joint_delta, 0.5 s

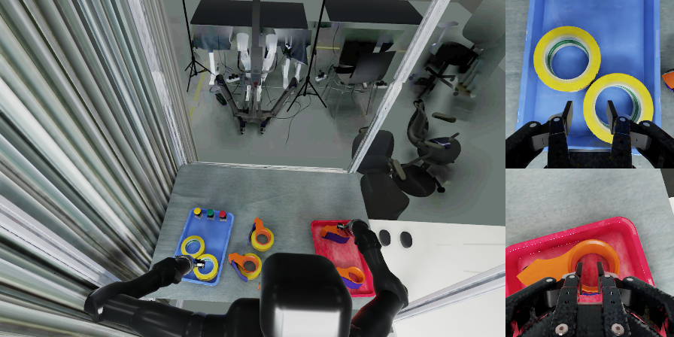R joints -45 -42 50 -64 18 20 52, 522 -388 98, 42 -2 -91, -17 -98 -5, 19. L joints -42 72 -83 -117 -2 38 -23, 311 344 93, 42 -3 -91, -6 -100 1, 46. Camera -67 69 1284, 62 3 -78, 6 -100 2

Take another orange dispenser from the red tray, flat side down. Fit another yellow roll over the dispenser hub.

R496531504569504469476499 L516477491532497491523501
